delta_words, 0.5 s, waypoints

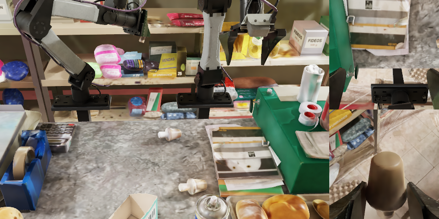R -74 507 1269, 60 38 70, 77 -6 -63, 43. L 222 384 778, 3 89 -45, -100 2 -4, 87. Camera 700, 1 57 82, 100 -2 0

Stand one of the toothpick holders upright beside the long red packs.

R left 14 up 36 away 174 tipaway 21 ccw 19 tipright 8 close 13 L right 0
